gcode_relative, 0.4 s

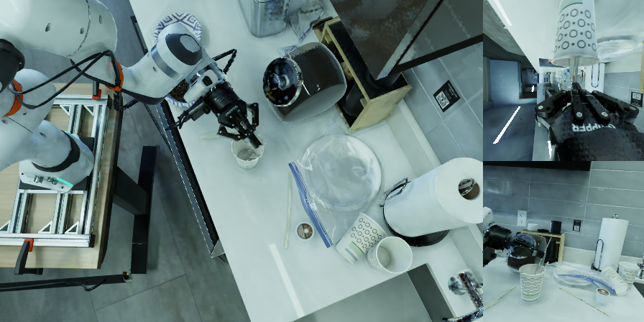R 558 -3 168, 62 -72 -31, 75 66 0, 5. Camera 533 -333 1071, -1 30 -95, 100 2 0

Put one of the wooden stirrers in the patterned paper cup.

G91 G1 X0.0 Y-0.1 Z0.1 A0.0 B0.0 C0.0 S0.3
